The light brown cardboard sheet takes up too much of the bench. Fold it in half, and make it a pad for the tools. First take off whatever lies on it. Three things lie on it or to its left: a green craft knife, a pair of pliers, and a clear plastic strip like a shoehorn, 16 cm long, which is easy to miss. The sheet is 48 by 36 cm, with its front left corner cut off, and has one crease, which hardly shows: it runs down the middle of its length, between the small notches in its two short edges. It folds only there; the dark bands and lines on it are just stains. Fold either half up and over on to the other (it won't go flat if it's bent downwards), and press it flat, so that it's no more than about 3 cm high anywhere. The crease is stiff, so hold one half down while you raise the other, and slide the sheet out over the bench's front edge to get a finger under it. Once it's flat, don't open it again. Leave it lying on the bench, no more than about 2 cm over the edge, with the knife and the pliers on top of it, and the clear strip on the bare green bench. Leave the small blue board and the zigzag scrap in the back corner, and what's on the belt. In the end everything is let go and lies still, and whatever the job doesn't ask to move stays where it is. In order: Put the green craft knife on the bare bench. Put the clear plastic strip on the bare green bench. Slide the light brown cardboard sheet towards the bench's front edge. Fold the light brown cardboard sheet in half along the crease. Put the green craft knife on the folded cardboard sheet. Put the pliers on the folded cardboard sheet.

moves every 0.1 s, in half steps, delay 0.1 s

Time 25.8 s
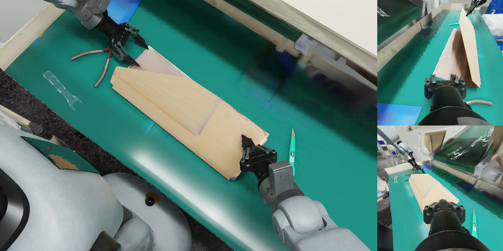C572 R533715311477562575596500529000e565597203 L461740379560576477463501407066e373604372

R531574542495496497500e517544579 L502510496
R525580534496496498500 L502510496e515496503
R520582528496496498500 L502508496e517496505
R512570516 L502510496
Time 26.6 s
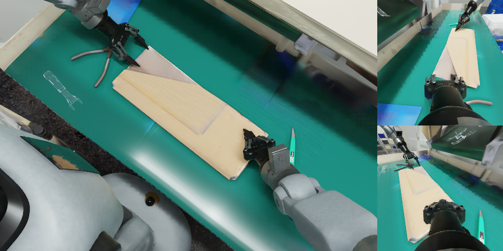C572 R537738320475564572595500533000e569610225 L461740379560576476463501407066e375604372

R504508499 L502510496
R504506499 L502510496
R504506499 L502508496
R504506499 L502508496
R504506499 L502510496
R504506499 L502510496
R504506499 L502508496
R504506499 L502508496
R504506499 L502510496
R504506499 L502510496
R504506499 L502508496
R504506499 L502508496
R504480499499500498540 L502488496500498500525
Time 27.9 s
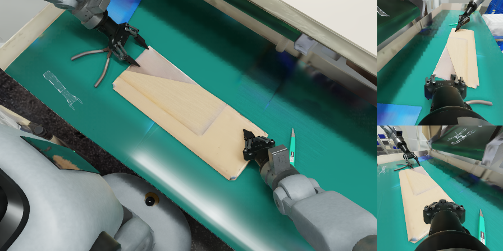C572 R537738320475564573595500533000e569609224 L461740379560576476463501407066e374603372

R504456499499500498540 L502468496500498500525
R513440494497502500535 L495448494498500501517
R520442484494504499516 L491440495500502500505
R547462465486516498505 L487454493500490503500
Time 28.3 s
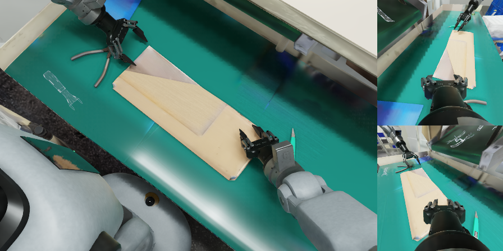C572 R539728319476567571595500532041e568602218 L460731379560577478464501407090e369599370

R564482449478526497500 L481474492498478507500
R585492430469534497500 L473484486495470509500
R597494420465538495500e483476421 L464490487494462512500
R597494423468538495500e484486428 L459494484494460512500e423508464
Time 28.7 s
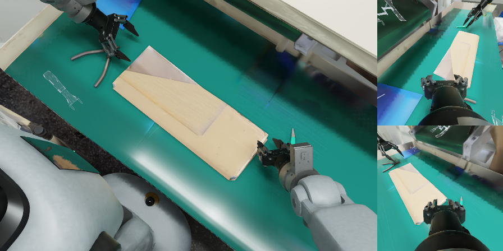C572 R553728306491580560599502512042e566596208 L454728380558581488483498402090e359595366

R590492430470536498500 L457496481494460512500e420516461
R568494451478524497500 L461494483494458512500
R552494469486516496500 L462494484496458511500
R526498482493508498500 L458496482496458511500
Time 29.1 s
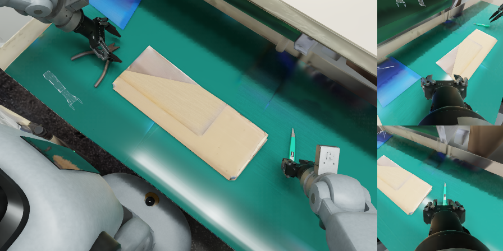C572 R569727293504591542599500489042e564593200 L443728379549587506519496402090e343599357

R511498494e500504490 L457498481494458512500
R505500496 L462496484496462511500
L463496486496464511500
R503502498 L464498487496464511500e481514482
